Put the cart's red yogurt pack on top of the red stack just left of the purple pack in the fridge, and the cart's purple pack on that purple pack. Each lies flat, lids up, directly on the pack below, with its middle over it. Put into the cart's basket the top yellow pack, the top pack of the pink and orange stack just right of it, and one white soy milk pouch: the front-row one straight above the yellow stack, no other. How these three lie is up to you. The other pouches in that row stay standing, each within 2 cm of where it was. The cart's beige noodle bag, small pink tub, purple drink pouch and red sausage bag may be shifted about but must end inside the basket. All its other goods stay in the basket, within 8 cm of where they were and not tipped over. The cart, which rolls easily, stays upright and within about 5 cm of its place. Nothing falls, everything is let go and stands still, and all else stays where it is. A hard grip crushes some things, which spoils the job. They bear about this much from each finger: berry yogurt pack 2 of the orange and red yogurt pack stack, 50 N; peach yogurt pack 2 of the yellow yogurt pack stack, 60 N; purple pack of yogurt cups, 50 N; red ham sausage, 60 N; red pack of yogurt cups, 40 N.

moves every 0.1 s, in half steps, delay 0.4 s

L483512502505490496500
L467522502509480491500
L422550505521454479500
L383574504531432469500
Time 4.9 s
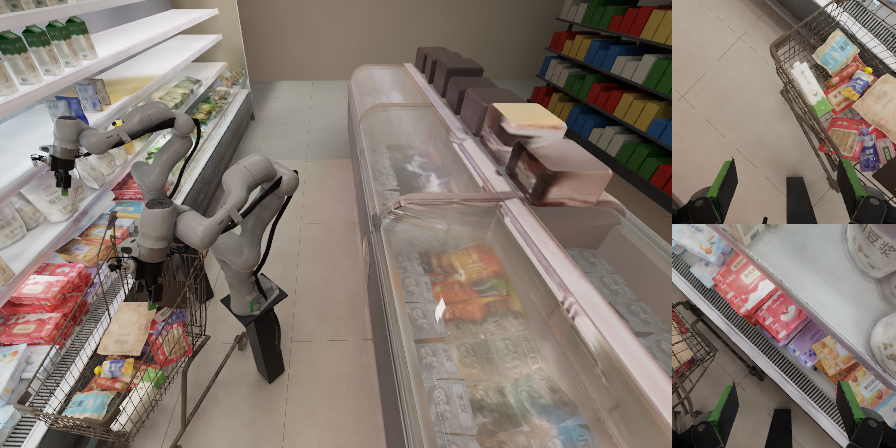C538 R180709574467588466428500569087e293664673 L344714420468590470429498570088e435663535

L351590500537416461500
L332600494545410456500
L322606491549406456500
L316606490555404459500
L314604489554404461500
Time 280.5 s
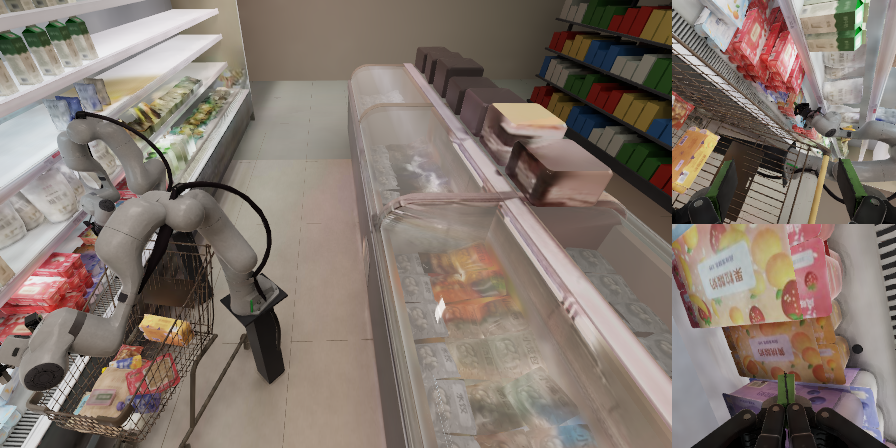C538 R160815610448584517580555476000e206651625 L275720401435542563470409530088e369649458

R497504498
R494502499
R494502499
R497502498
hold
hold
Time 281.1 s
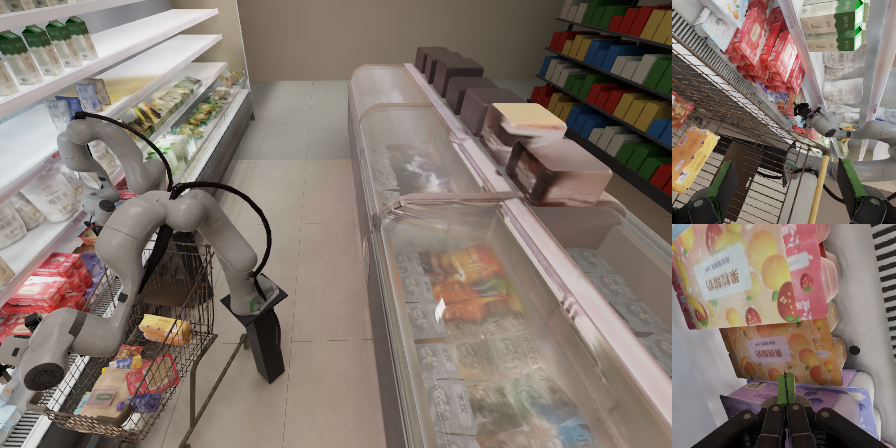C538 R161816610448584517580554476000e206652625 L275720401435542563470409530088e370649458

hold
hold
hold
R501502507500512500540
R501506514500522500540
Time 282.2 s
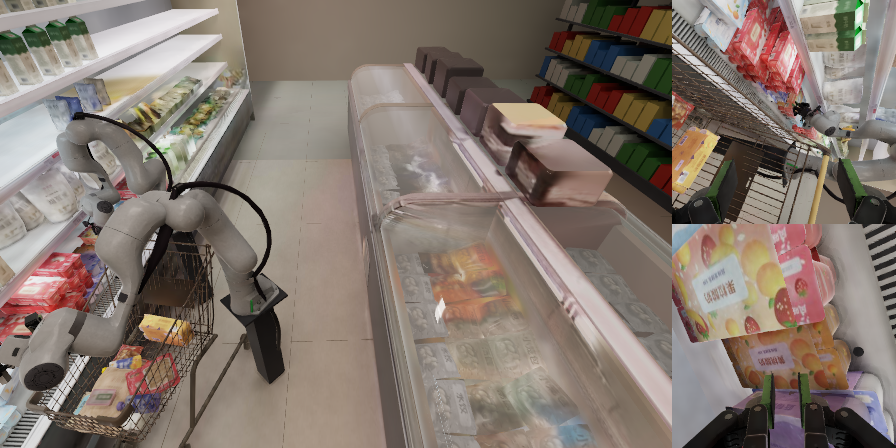C538 R160817614452584525575554461036e204653625 L275720401435542563470409530088e370649458

R484546550497548496514
R484548546498536495500
R492540532498526495500
R497534521500518496500
R501520510499514497500
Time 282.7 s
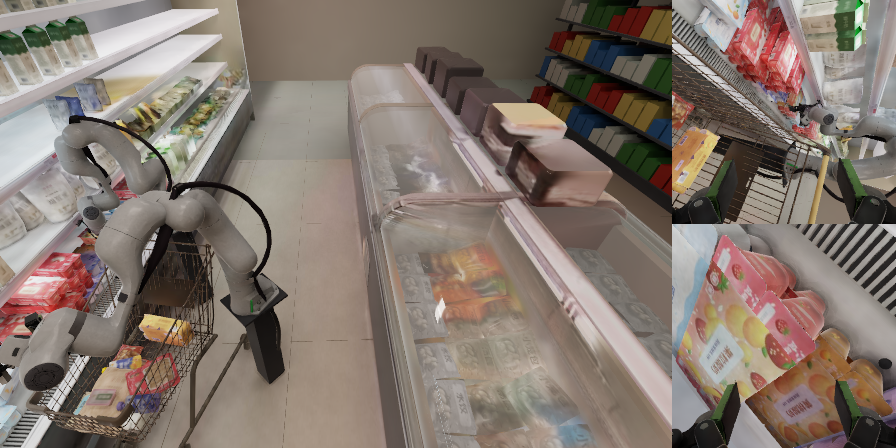C538 R158823623468585541551552432087e198658626 L275720401435542563470409530088e370649458

R504510505499510497500
R504502505501508498500
R506498506501508498500
R506496506501508498500
R506496506501508498500
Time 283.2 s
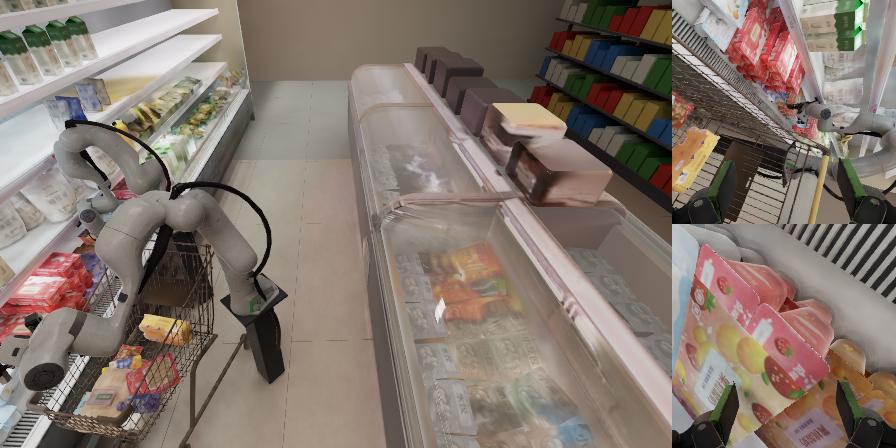C538 R156829627472586543547551428087e192663628 L275720401435542563470409530088e370649458

R506496506501506498500
R505496503
R503498502
R503498499
hold
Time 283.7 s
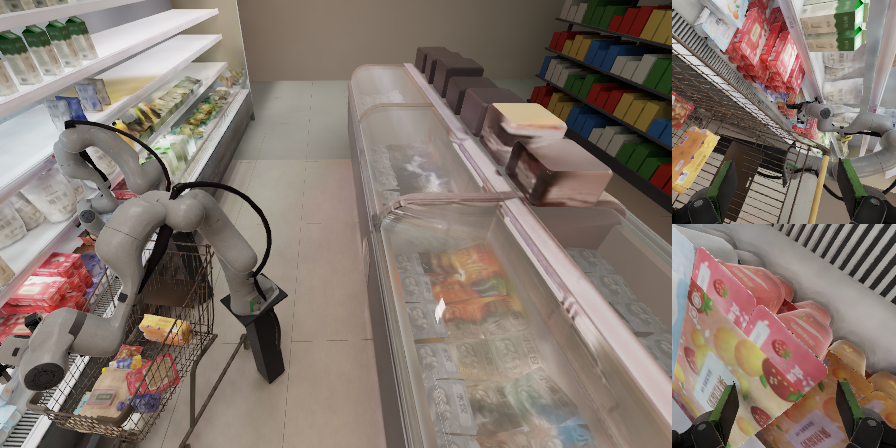C538 R156829627473586544545551427087e192664628 L275720401435542563470409530088e370649458

hold
hold
hold
hold
R503502502
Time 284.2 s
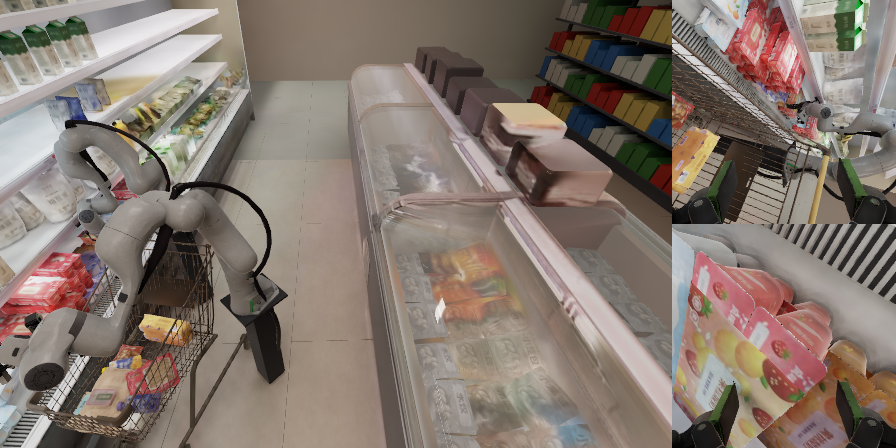C538 R156829627474586544544551426087e192664629 L275720401435542563470409530088e370649458

R503514502
R503524502
R502532501
R498536499
R493538496
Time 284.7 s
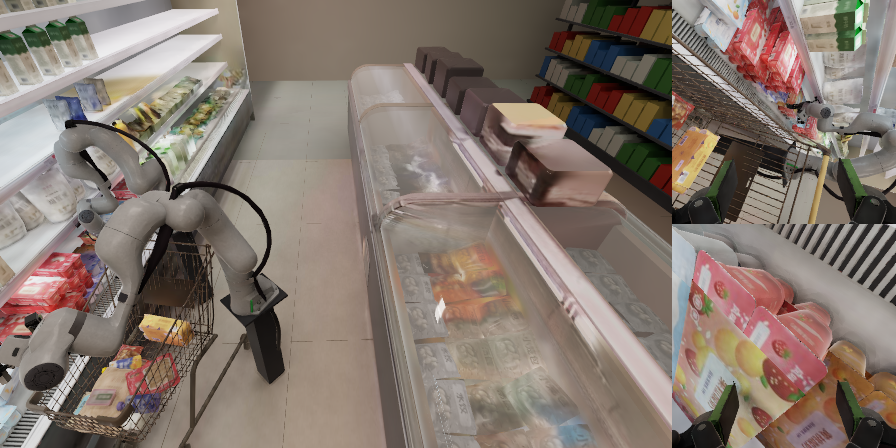C538 R157829627474586544545551427087e192664629 L275720401435542563470409530088e370649458

R489544496
R489554496
R489564496495500504500
R489572496494500503500
R489578496493500501500
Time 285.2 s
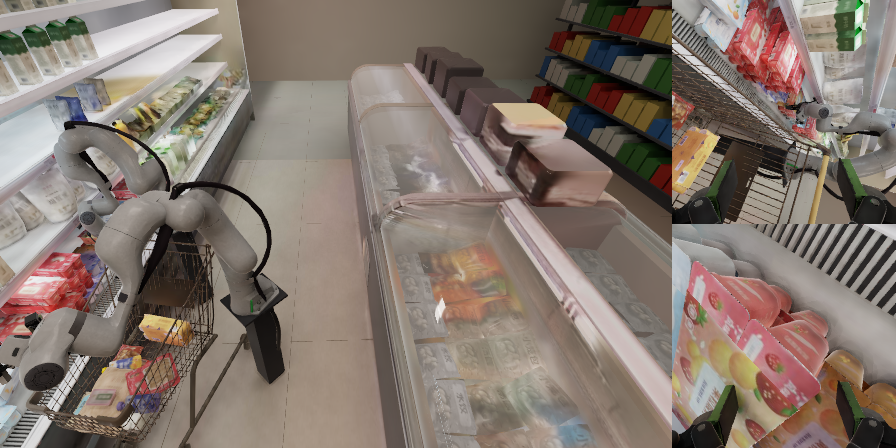C538 R158831628475585546546552428088e190665629 L275720401435542563470409530088e370649458

R491582495494500499500
R506578494492500498500
R517574494492500498500
R531570494492500498500
R544568495491502495500
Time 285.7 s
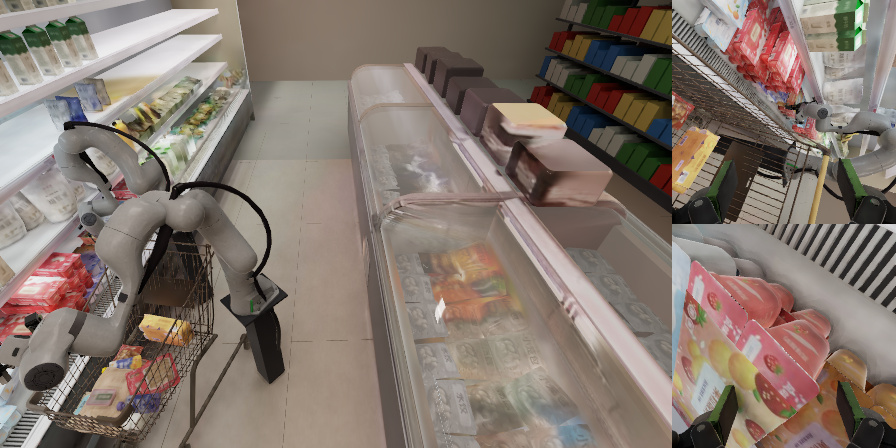C538 R158831628473584547544554428088e190666629 L275720401435542563470409530088e370649458

R557566495491502495500
R571566496490502492500
R583566495490504492500
R597566494491506491500
R609566494490508490500
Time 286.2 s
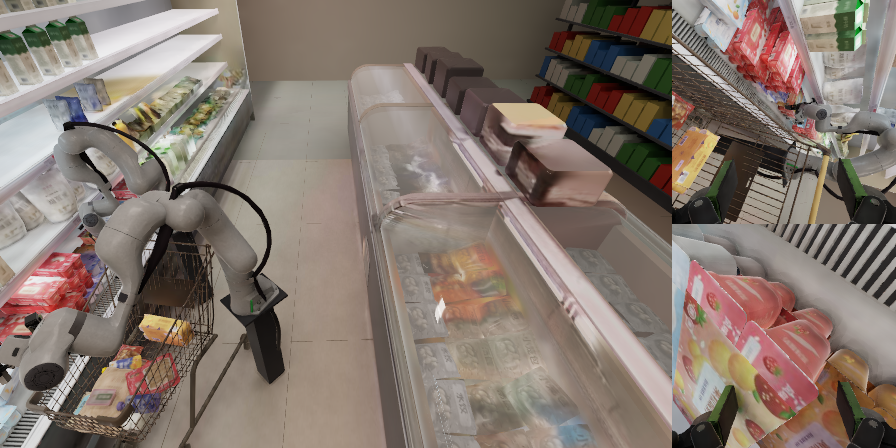C538 R158831628471583547544555429088e190666628 L275720401435542563470409530088e370649458

R618568492488508489500
R624570491488508489500
R630566492487510486500
R622564490485510485500
R621562487486510483500
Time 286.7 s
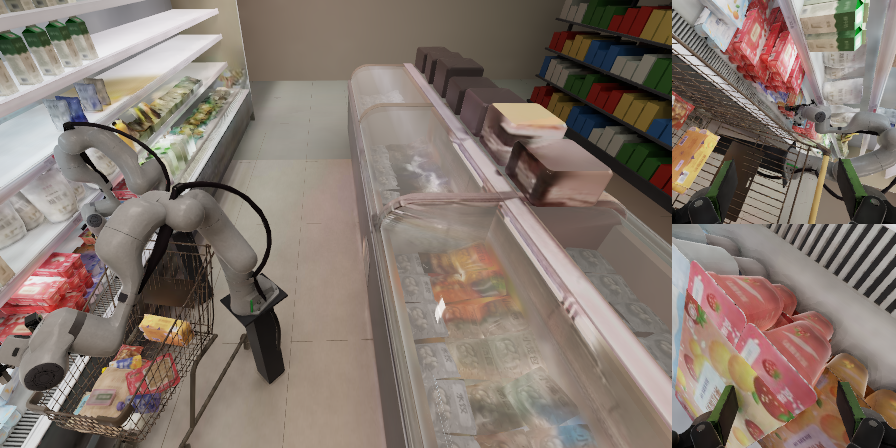C538 R160831629467582547544558431088e190666628 L275720401435542563470409530088e370649458

R627568486484510484500e463546496
R624572486484512484500e462550495
R618570485484512484500
R611572486482512483500e461550497
R614576483482512483500e459554496
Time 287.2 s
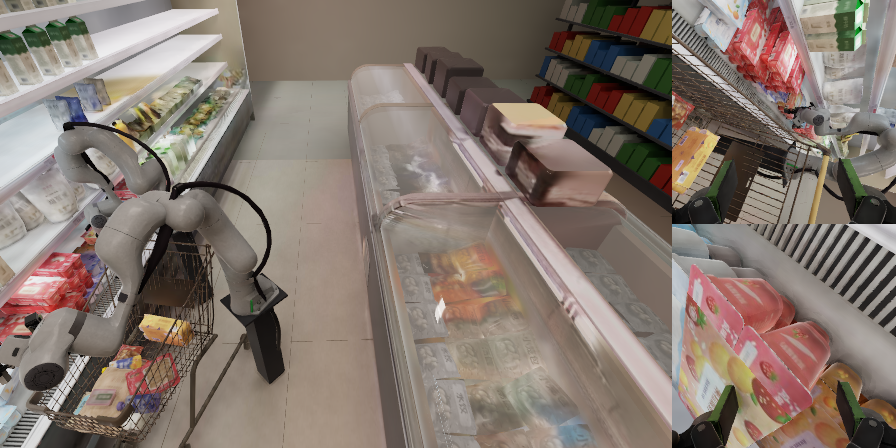C538 R164832630466581548544559432088e190666627 L275720401435542563470409530088e370649458

R614576483482512483500
R619574484483512481500
R623572484483512481500
R621570484483512481500
R616570484483512481500
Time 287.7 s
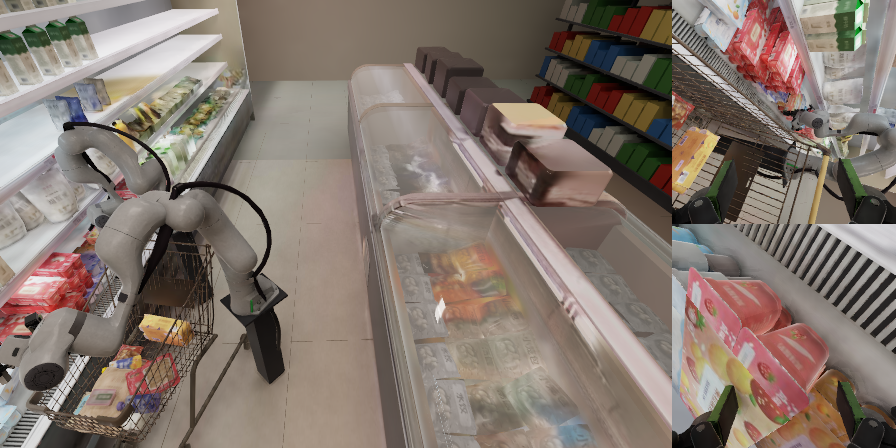C538 R167832630465580548544560433088e190666627 L275720401435542563470409530088e370649458

R610566483483512481500
R606564481483512481500
R604560482481512480500
R500500500500500500500
hold
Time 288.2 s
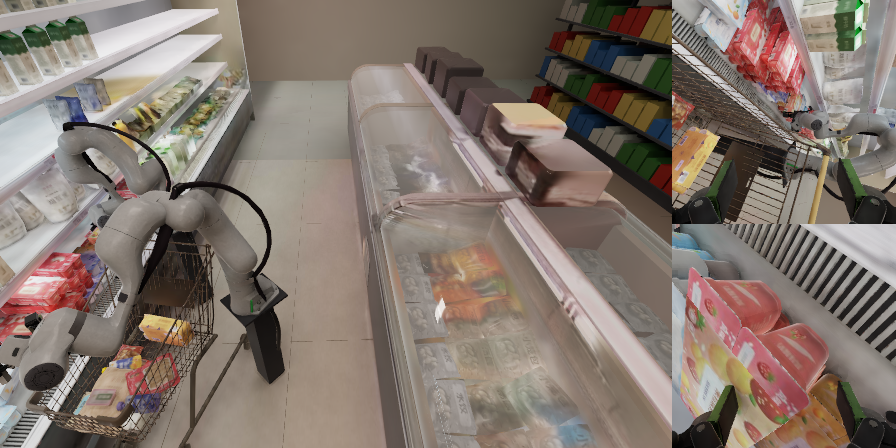C538 R170832630465580549543560433088e190666626 L275720401435542563470409530088e370649458

R500500500
hold
hold
Re501498503
Re501498503
hold
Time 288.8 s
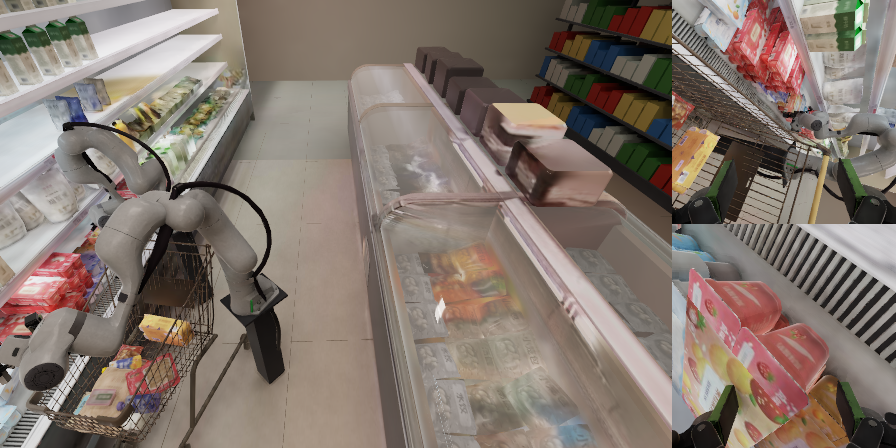C538 R170832630465580549544560433087e190666626 L275720401435542563470409530088e370649458

R504496493507500504500
R508492486514500508500
R519492474530500516500
R531494460544498524500
R541504452555500533500
R543516446556502540500
R529528452556502543500
R515536465555504544500
R500538479555504544500
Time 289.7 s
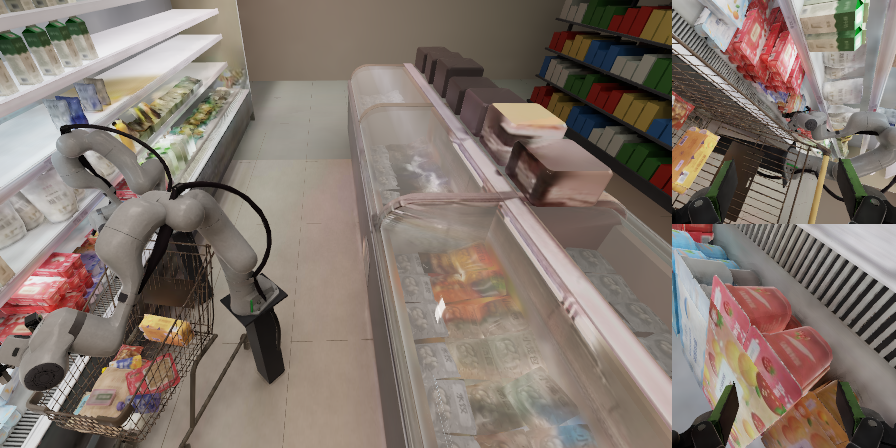C538 R173828630461568563538574444087e188670618 L275720401435542563470409530088e370649458

R489536491555504544500
R483534498546504537500
R483530498534502533500
R486522497519502524500
R489514496506500517500
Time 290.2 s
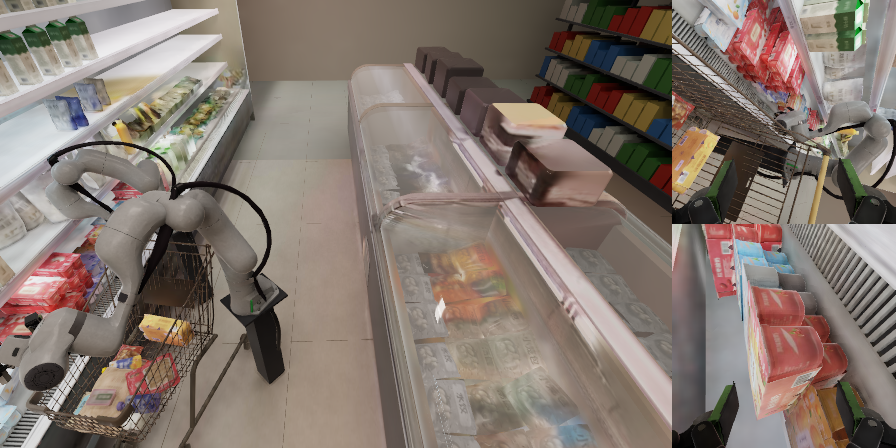C538 R179827623450524583516597482087e185695590 L275720401435542563470409530088e370649458

R489506496499498513500
R490500497498498512500
R490500497496498511500
R493500496496498511500
R493502496497498510500
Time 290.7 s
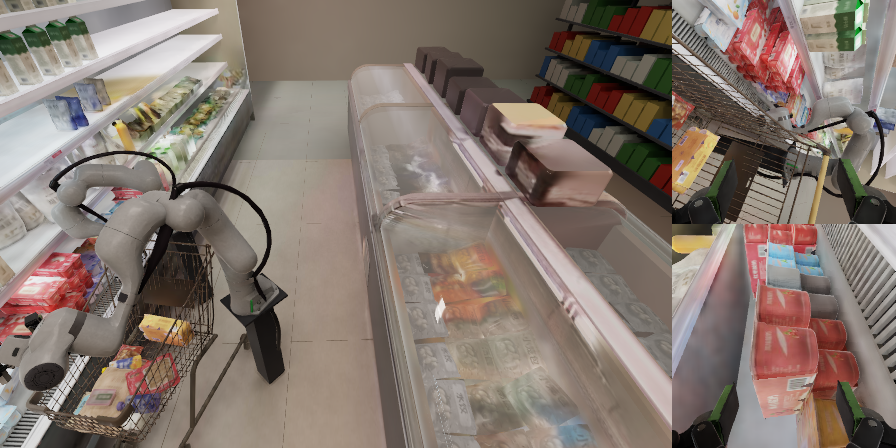C538 R178831623450505586507600498087e186712581 L275720401435542563470409530088e370649458

R496502495499496506500
R497502496
hold
hold
R502504501
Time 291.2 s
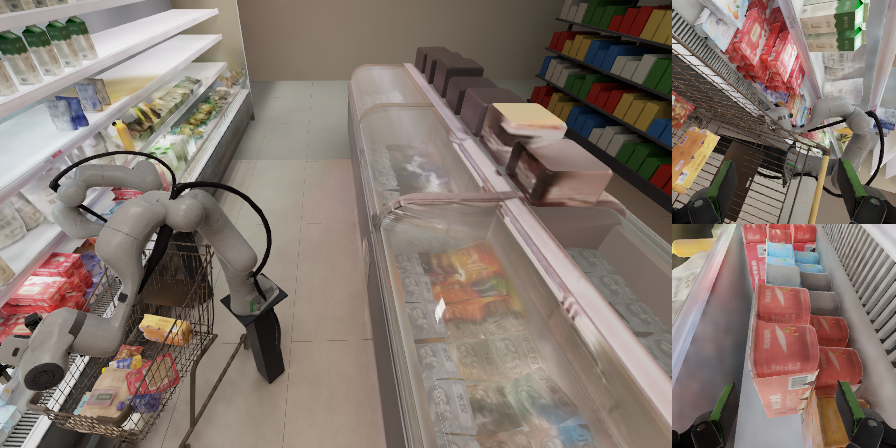C538 R176830623450504586502600496087e187713581 L275720401435542563470409530088e370649458

R503504504
R501502503
hold
R498502512
R495500525
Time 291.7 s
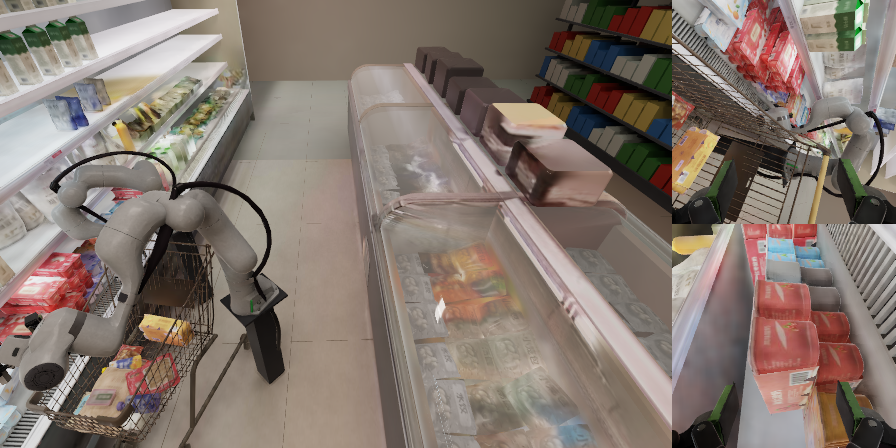C538 R176831623448504586501600497087e187713580 L275720401435542563470409530088e370649458

R492502544
R490502559
R491504566
R493506567494498494500
R494508556492498493500
R496506544492496493500
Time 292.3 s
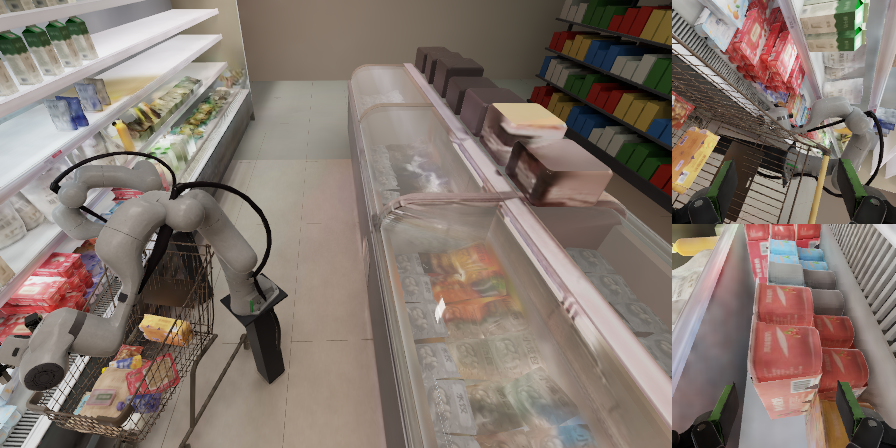C538 R175830627449501586500600499087e187714581 L275720401435542563470409530088e370649458

R497506526492496493500
R497504514491494495500
R496504507491494495500
R497504505491494495500
R497504505492494493500
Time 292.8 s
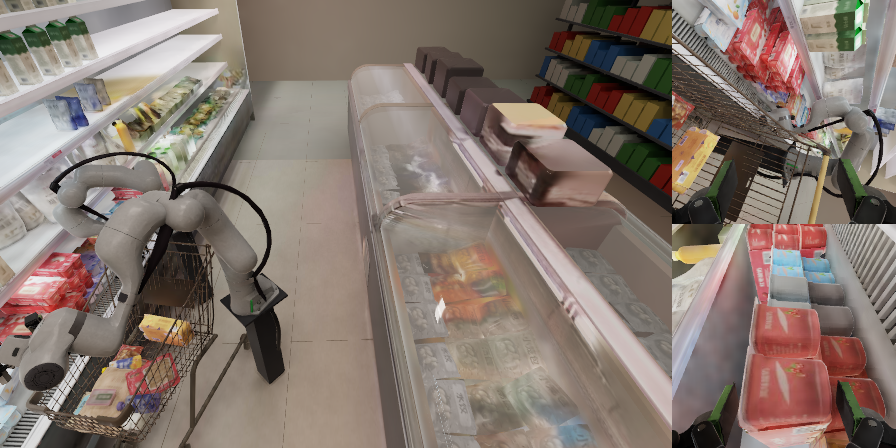C538 R175830636451500587499600500087e185714583 L275720401435542563470409530088e370649458

R497504505492494493500
R497502505494496494500
R498496503
R496492500
R495490497
